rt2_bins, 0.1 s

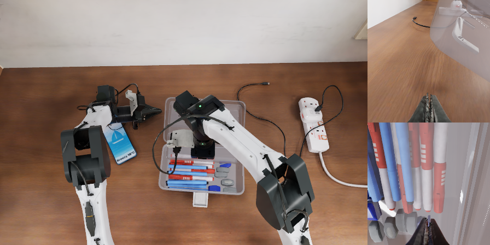R 347 0 91, -4 -3 -100, 100 -8 -4, 0. L 521 155 46, 19 -97 -17, -98 -19 2, 0. Camera 58 47 878, 45 1 -89, 0 -100 -2

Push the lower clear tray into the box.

0 119 129 126 129 128 128 255 128 128 128 128 128 128 255
